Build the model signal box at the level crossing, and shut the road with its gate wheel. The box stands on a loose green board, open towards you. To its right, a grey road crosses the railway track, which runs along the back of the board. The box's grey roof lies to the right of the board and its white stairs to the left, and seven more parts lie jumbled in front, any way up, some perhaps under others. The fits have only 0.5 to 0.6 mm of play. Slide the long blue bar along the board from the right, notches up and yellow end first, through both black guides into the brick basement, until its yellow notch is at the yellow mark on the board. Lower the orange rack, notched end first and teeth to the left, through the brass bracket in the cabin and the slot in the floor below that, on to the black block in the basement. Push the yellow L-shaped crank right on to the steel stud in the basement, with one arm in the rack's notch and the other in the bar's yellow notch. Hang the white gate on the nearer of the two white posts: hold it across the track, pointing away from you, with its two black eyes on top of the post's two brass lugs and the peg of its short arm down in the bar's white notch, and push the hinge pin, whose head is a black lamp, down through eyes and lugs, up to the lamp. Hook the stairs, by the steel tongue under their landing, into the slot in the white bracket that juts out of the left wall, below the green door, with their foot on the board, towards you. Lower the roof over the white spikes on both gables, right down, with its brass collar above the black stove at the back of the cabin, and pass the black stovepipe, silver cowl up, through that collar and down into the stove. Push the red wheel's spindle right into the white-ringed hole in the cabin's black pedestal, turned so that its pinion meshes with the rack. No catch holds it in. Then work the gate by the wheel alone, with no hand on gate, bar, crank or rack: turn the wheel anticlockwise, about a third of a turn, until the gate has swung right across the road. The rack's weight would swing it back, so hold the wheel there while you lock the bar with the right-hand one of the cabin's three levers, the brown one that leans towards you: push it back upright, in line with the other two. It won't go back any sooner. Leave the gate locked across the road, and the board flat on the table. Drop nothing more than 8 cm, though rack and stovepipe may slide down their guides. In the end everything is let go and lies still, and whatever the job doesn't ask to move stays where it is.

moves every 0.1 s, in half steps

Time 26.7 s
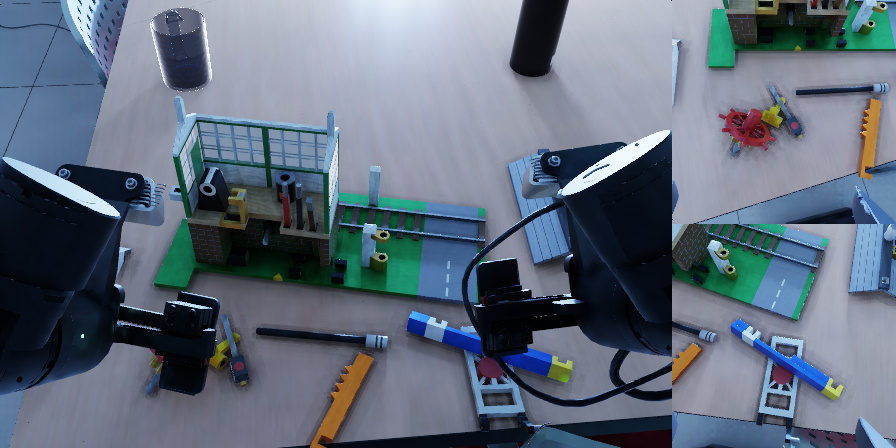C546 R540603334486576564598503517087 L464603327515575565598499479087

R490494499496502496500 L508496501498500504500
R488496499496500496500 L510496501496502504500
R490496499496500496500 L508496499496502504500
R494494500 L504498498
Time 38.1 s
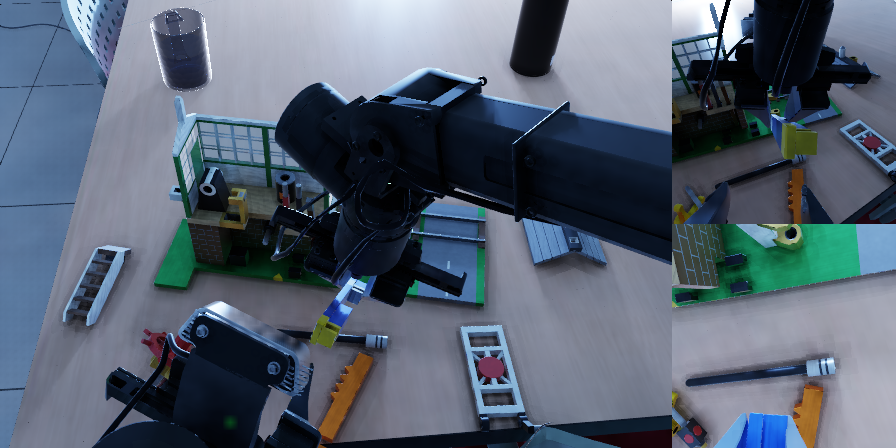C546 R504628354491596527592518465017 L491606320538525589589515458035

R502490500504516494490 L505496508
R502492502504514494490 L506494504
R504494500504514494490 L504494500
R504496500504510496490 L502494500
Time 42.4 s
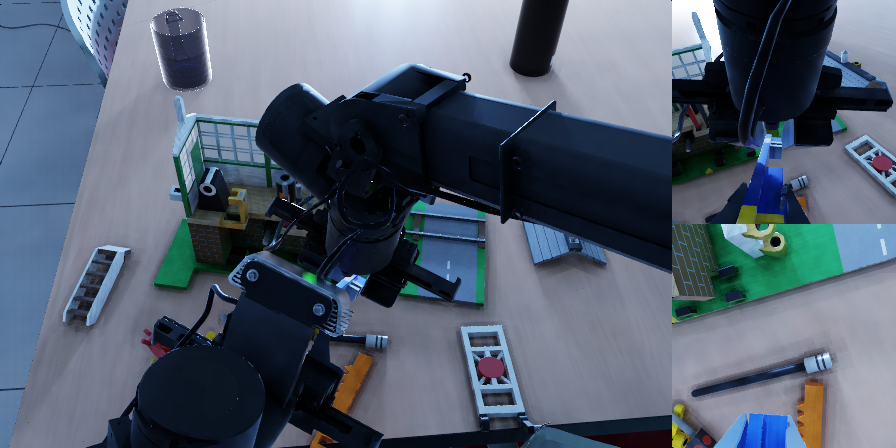C546 R504626354496595530588517456017 L496607331539526589589517457017

R500500500500500500519
R500500500500500500514
hold
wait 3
R500492496
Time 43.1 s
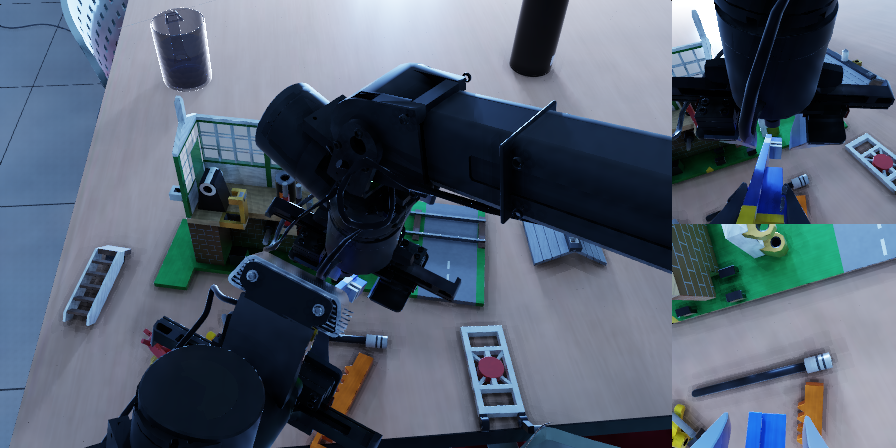C546 R504626354496595530588517456034 L496607331538526588588517457017

R500482494
R503462488500498500500
R503448482
R509442483496488500500
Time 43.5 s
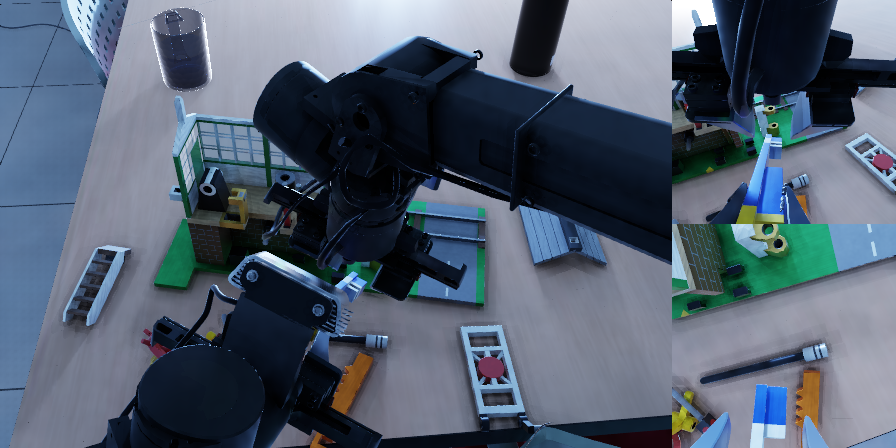C546 R504619353496595530589517457034 L496607331538526588588517457017

R515444485492480499500
R523456490488470499500
R527462494486464499500
R527464494486458501500
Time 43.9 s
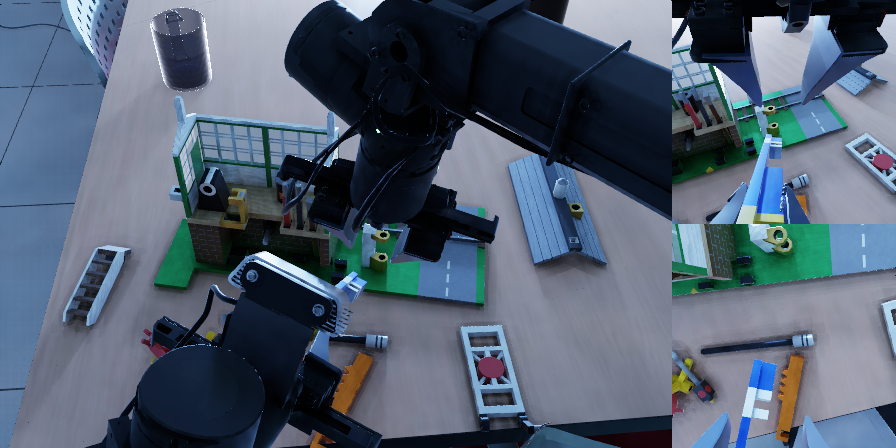C546 R508610352491597522595515473034 L496607331538526588588517457017

R525466492486456503500
R525476490488454505500
R523480490489454507500
R521490491491454509500
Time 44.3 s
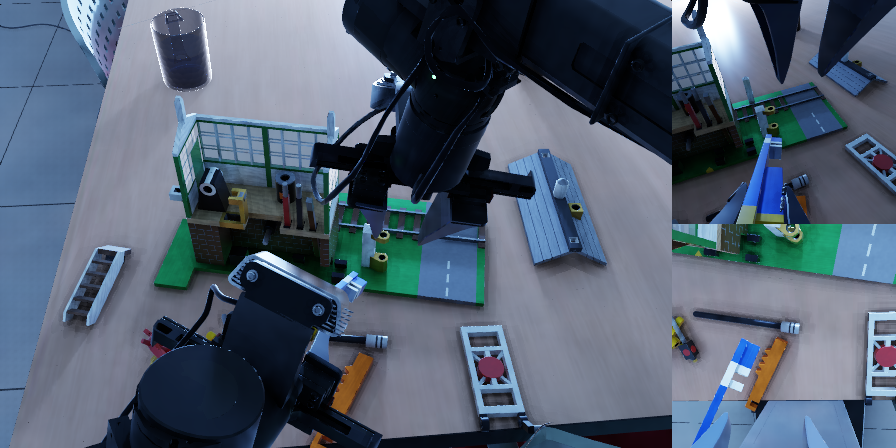C546 R513607352485598513599516494034 L496607331538526588588517457017

R519496493493454514500
R516508495495454516500
R512514497499454516500
R510514497503456518500
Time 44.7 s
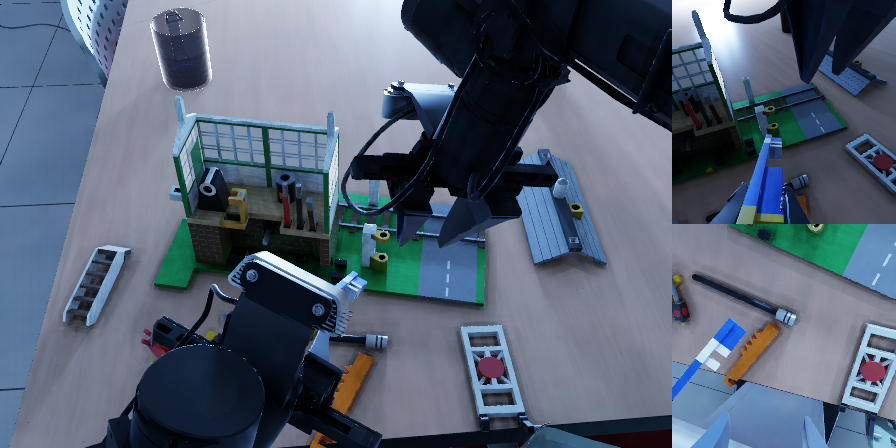C546 R518609351474597502594524522034 L496607331539526588588517457017

R510512497505456520500
R510508497504456522500
R512508497506458525500
R510508495510458525500 L504502502498502496490
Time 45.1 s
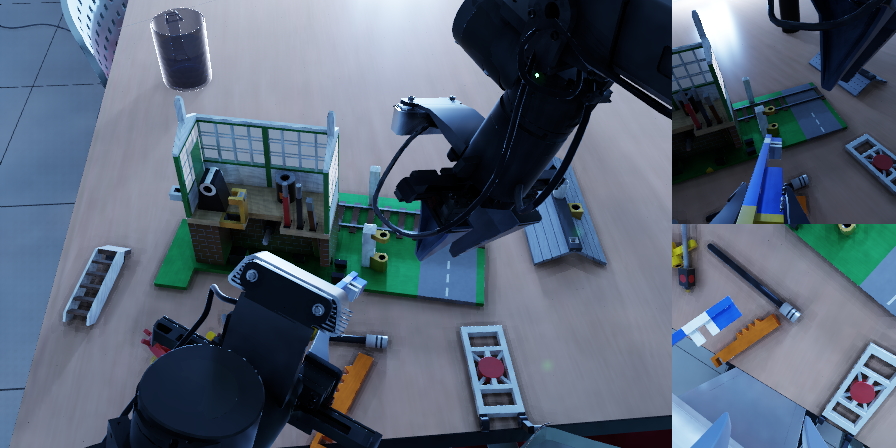C546 R522612351463593496582534545034 L496607331539526588589517457017

R510506495512458527500 L506502504497502492490
R510504495514460527500 L511506509491504483490
R511504493514460527500 L517510511486508477490
R509502491518462529500 L523510514482510471490
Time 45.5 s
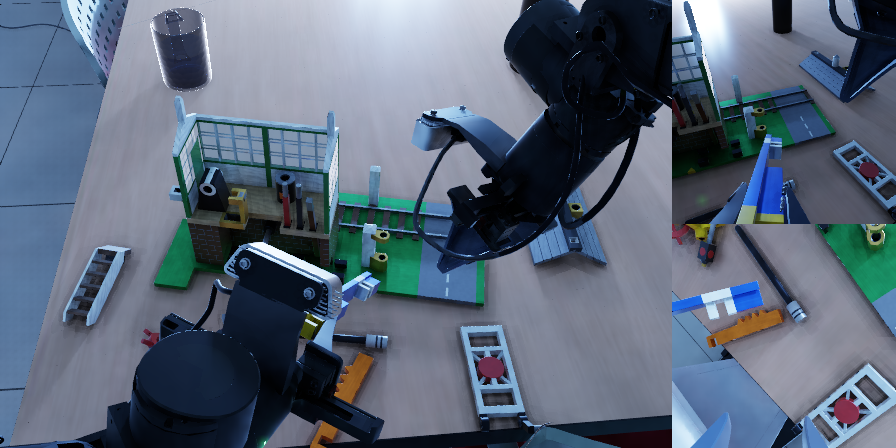C546 R526614350453588494567540563034 L497608332542527587589507454017

R509502491520464530500 L525510514480510466490
R509500491522464530500 L523510514479512464490
R509498491524466530500 L523508514477512462490
R509498489524468530500 L521506512475512462490
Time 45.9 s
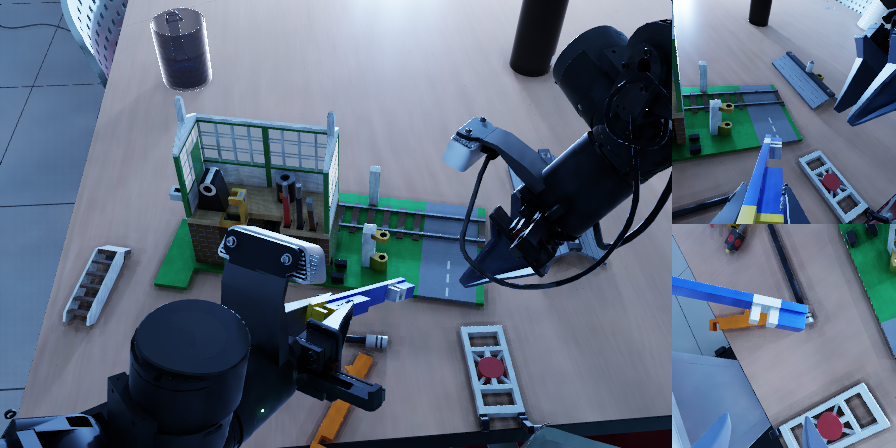C546 R530616348440580493544540581034 L501610336554528579584479450017

R509496491526468530500 L519506511475512464490
R509496491528470530500 L519504509475512464490
R509496489530472530500 L517504509475512464490
R509494487532472530500 L515502509474514466490
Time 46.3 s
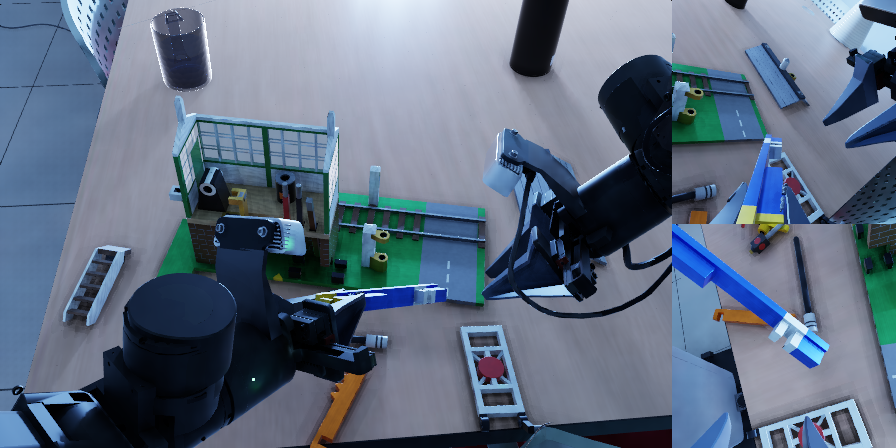C546 R534617347430571495524530592034 L504611339565527571574453451017

R509492489534474531500 L514502507474514466490
R509492489534476529500 L512502507472514466490
R509490491536478529500 L510502505472514468490
R509490493536480529500 L508500503472516468490
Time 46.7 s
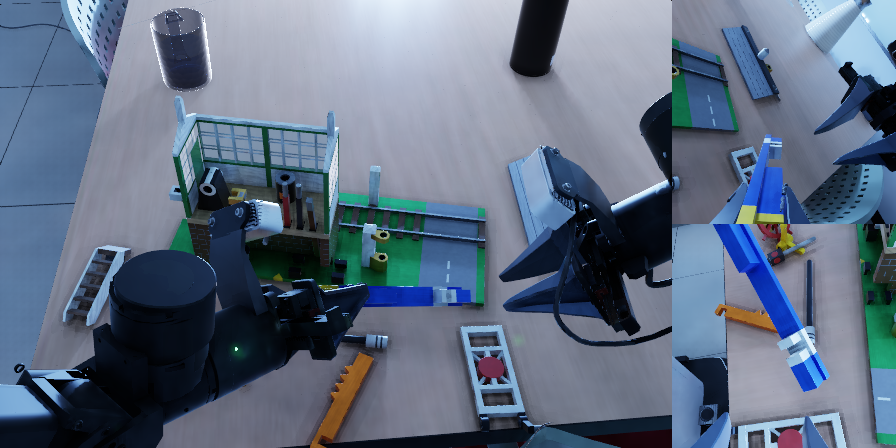C546 R537618345421561498508512599034 L504612341574524563558431457017

R511488493536480527500 L506500502472516468490
R509488493536484525500 L504500500472516472490
R507488490534486525500 L502500498474514474490
R504488494527488520500 L502500498479512480490
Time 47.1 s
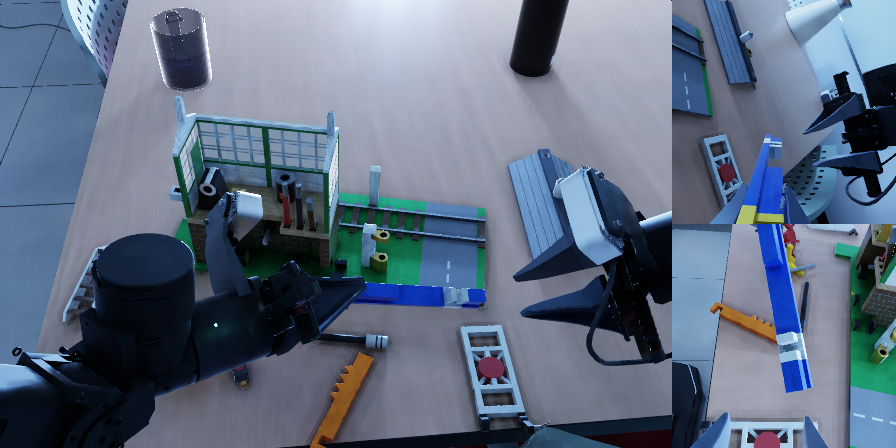C546 R541617344415552503499492600034 L504612342582520554543416466017

R504488494525490520500 L500500496481512483490
R505488492527492520500 L498500496479514482490
R503488492519494515500 L498500496483510487490
R498486494515494513500 L500500496489508491490
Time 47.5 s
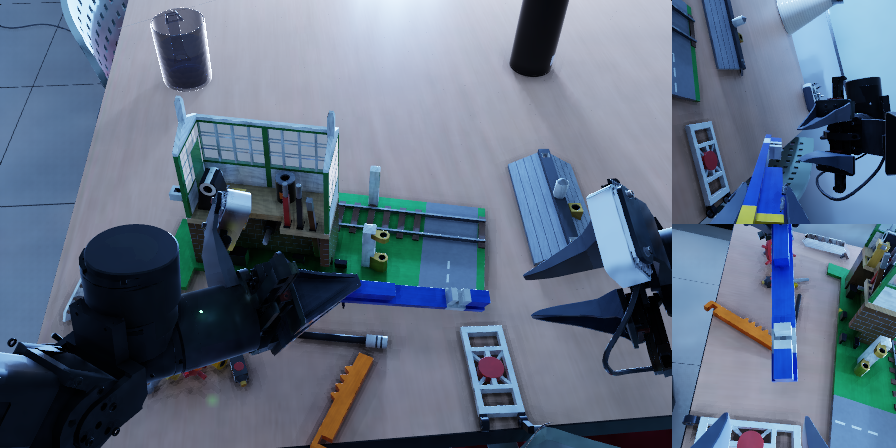C546 R542617344411546506496478597034 L503612342586518547533409474017

R498488494513494513500 L500502494491508491490
R498490494507496511500 L500502494492506493490
R496490496503498510500 L502502494496504498490
R494490496499498508500 L502504494
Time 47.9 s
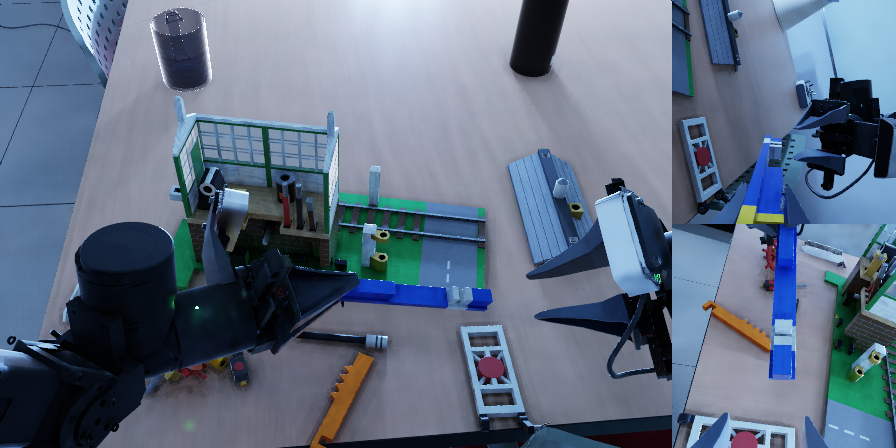C546 R543617344410544507495474596034 L503612343587516546530408476017

R494490496499500508500 L502504494
R494490496499500508500 L502504494
R494490496499498508500 L502504496
R496494496 L502504498
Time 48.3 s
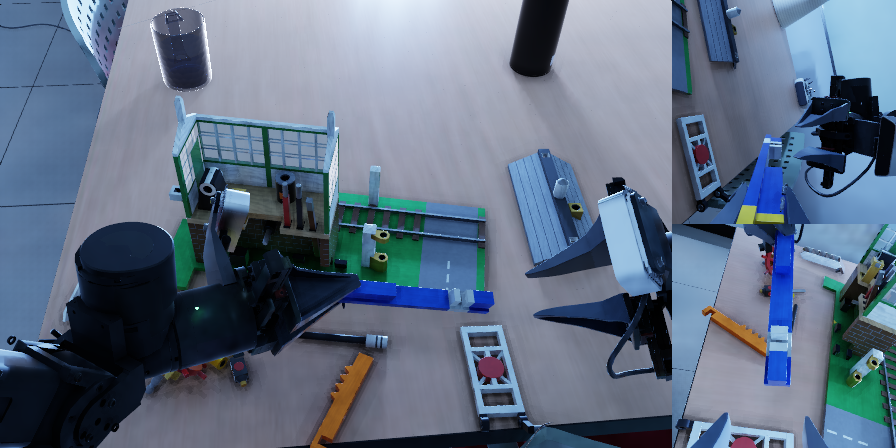C546 R542616343409542507495473596034 L503612342588516545530408476017

R498498498
hold
hold
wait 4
R492504499500502500495
